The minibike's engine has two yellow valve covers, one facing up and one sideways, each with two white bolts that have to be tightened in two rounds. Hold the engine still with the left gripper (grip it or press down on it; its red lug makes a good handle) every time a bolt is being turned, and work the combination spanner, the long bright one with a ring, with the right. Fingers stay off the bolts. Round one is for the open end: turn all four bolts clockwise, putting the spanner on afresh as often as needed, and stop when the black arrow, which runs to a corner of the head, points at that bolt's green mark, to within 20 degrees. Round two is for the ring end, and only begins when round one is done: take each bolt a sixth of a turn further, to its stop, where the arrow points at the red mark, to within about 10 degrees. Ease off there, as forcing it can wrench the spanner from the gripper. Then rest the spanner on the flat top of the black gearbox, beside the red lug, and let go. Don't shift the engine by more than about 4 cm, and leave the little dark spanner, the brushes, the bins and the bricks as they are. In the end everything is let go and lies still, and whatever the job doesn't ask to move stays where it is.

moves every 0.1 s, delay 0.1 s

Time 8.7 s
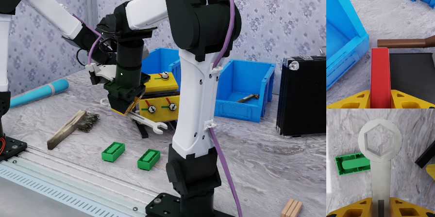C523 R476600481485594531553481583014 L484611554573565519526499403016

R508444567543520519490 L499502499
R504447568540518517490 L499502500
R499459563531513513490
R497470555524509510490 L499501500
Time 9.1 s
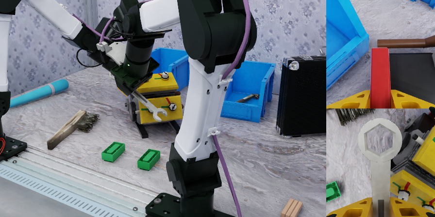C523 R479591493480578559568467566014 L484611554573565519526499403016

R498479545518507507490
R499481537515506506490
R500477530515506506490
R501474527515506506490
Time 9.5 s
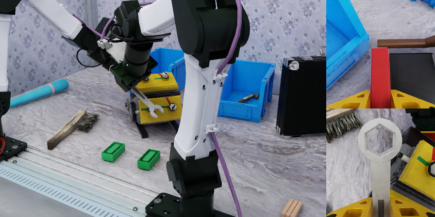C523 R478591500480574564570465562014 L484611554573565519526499403016

R502475525514506505490
R502476524513505505490
R503477523513505505490
R503477523512505505490
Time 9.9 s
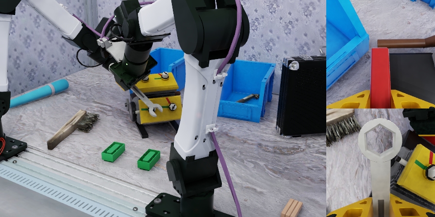C523 R477591501479573565571465561014 L484611554573565519526499403016

R501478521512505504490
R499480517510504504490
R497482514509502503490
R497485511507501503490
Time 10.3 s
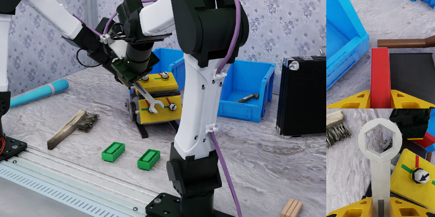C523 R479588504481569570574463556014 L484611554573565519526499403016

R497488508505500502490
R497491505503500501490
R498494503
R499496502
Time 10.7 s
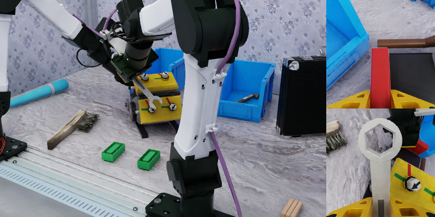C523 R478586506480565573575462554014 L484611554573565519526499403016

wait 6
R500502499
R500502498
R500502498
R500502498
R497503501
R495504503 L501500499
R494505505498499499490
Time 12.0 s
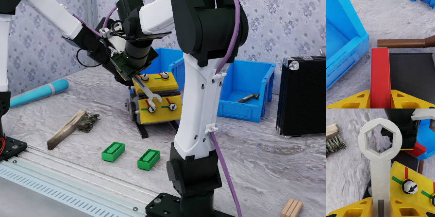C523 R478585507480565574575462554014 L484611554573565519526499403016

R494505506
R495503507
R495505506499499500490
R495505506499499500490
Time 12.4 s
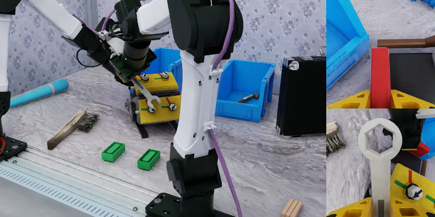C523 R477587509481567572575462555014 L484611554573565519526499403016

R494504507499499500490
R493502506
R494501505
R495500503
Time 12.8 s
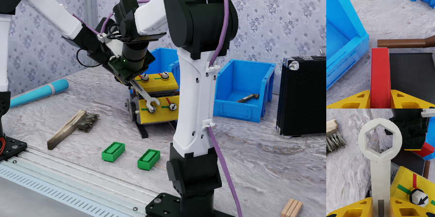C523 R476589511482568571574462555014 L484611554573565519526499403016

R496499502500499500490
R496498502
R497499501
R497503500
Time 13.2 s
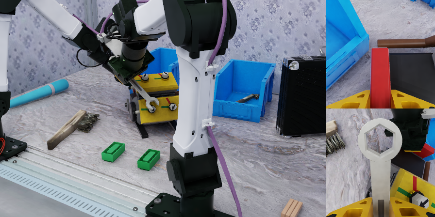C523 R476589512482568571574462555014 L484611554573565519526499403016

R497506500499499500490
R497511500497499499490
R497516501496499498490
R497518500496499498490
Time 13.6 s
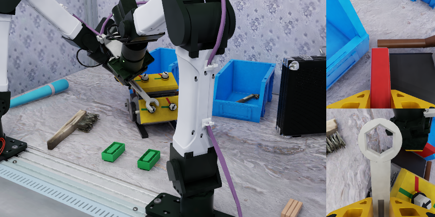C523 R476591512482569570574463556014 L484611554573565519526499403016

R497518500496499498490
R498509498501499500490
R500505495504499501490
R502500490510499504490
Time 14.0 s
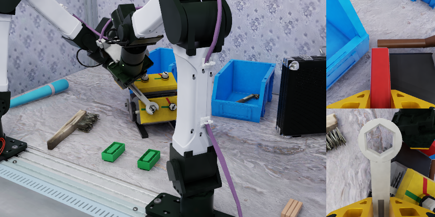C523 R475594513483570569574463556014 L484611554573565519526499403016

R504495485515498505490
R504493484519498506490
R503492485520498506490
R502494488517499505490
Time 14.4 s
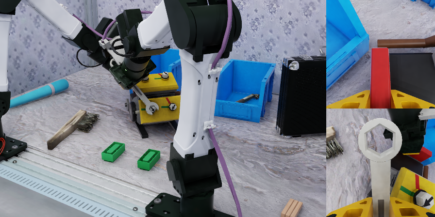C523 R476591510478558579576459551014 L484611554573565519526499403016

R501495490515499503490
R500497493510499501490
R500498494507499500490
R500499495504499500490
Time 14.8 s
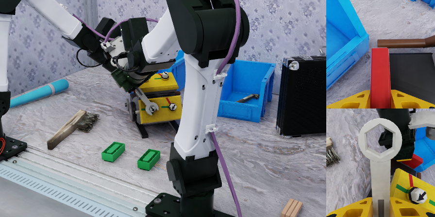C523 R477590509476547585577456546014 L484611554573565519526499403016

R500499495504499500490
R500499495503499500490
R500499495503499500490
R500500495
